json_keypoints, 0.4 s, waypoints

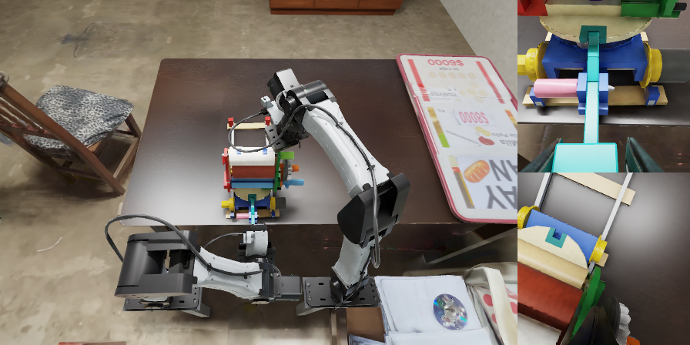R 361 -79 228, 26 14 -95, 45 -89 0, 0. L 147 -6 75, 89 3 -45, 4 -100 1, 40. Camera -98 -2 843, 51 -2 -86, -2 -100 2
{"right": {"points": [329.4, -95.2, 342.3, 356.5, -69.7, 227.8, 365.5, -87.5, 227.7]}, "left": {"points": [39.8, -9.9, 128.7, 148.3, -36.0, 75.4, 146.1, 23.6, 75.1]}}

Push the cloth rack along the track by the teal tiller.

{"right": {"points": [315.0, -99.4, 349.8, 343.1, -72.9, 235.8, 352.4, -90.6, 235.7]}, "left": {"points": [39.8, -10.0, 128.8, 148.3, -35.6, 75.5, 146.1, 22.9, 75.1]}}
